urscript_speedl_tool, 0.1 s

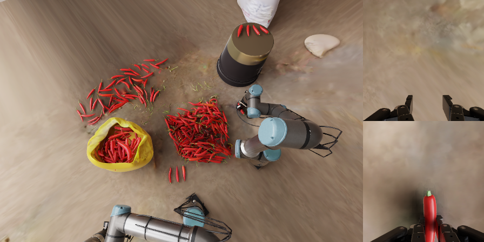R 453 1305 520, 0 100 0, -93 0 -36, 19. L -374 1111 -263, 0 100 0, -4 0 -100, 49. Camera 1328, 0 95 31, 100 0 0

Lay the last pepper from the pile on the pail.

speedl(in_tool([0.002, 0.003, -0.060, 0.00, 0.00, 0.00]), a=5) # right
rq_move(200) # right
speedl(in_tool([0.000, 0.000, 0.000, 0.00, 0.00, 0.00]), a=5) # left
rq_move(111) # left
